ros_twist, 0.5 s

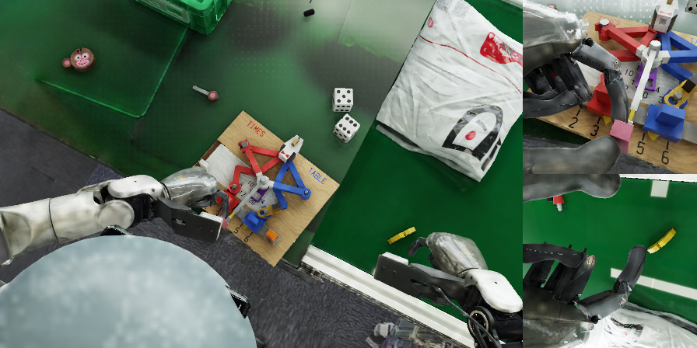R 366 -287 143, -27 17 -95, 90 40 -18, 43, tips 94 93 104, 39 152 136, 15 103 70, -4 109 76, -20 104 68. L 288 77 88, -17 -62 -77, -97 22 3, 11, tips 91 -112 95, 40 -131 129, 15 -102 70, -3 -112 70, -17 -107 70. Camera 141 -94 1157, 24 13 -96, 47 -88 0

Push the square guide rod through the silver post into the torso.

right_twist: {linear: {x: 0.000, y: 0.000, z: 0.000}, angular: {x: 0.00, y: 0.00, z: 0.00}}
right_gripper: {position: 0.041}
right_thumb: {thumb_x: 0.000, thumb_y: 0.000, thumb_z: 0.000}
right_index: {index_x: 0.000, index_y: 0.000, index_z: 0.000}
right_middle: {middle_x: 0.000, middle_y: 0.000, middle_z: 0.000}
right_ring: {ring_x: 0.000, ring_y: 0.000, ring_z: 0.000}
right_little: {little_x: 0.000, little_y: 0.000, little_z: 0.000}
left_twist: {linear: {x: 0.009, y: -0.002, z: 0.000}, angular: {x: 0.00, y: 0.01, z: -0.01}}
left_gripper: {position: 0.000}
left_thumb: {thumb_x: 0.000, thumb_y: 0.000, thumb_z: 0.000}
left_index: {index_x: 0.000, index_y: 0.000, index_z: 0.000}
left_middle: {middle_x: 0.000, middle_y: 0.000, middle_z: 0.000}
left_ring: {ring_x: 0.000, ring_y: 0.000, ring_z: 0.000}
left_little: {little_x: 0.000, little_y: 0.000, little_z: 0.000}
